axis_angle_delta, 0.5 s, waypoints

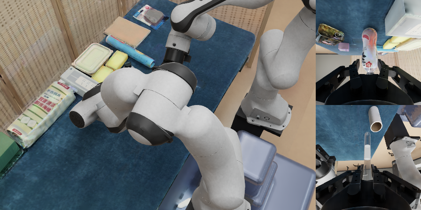R 324 30 259, -15 80 -58, -99 -12 9, 21. L 535 33 156, 8 -89 -46, 100 8 2, 50. Camera -29 699 1281, 28 -48 -83, -87 -50 0

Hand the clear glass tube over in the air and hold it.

right position: 6.7 0.4 0.5; rotation: 0.08 -0.33 -0.94 11.1; gripper: 0.0
left position: -2.9 3.0 15.0; rotation: 0.97 0.00 -0.24 22.3; gripper: 5.0
